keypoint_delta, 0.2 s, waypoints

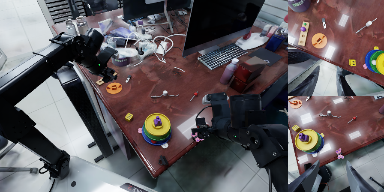R 217 458 273, -12 77 62, 98 2 17, 57. L -157 456 503, 23 89 39, 81 4 -58, 37. Camera 654, 0 75 66, 100 0 0

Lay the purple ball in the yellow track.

R543499474513485528524485508 L484515555499497514482498505
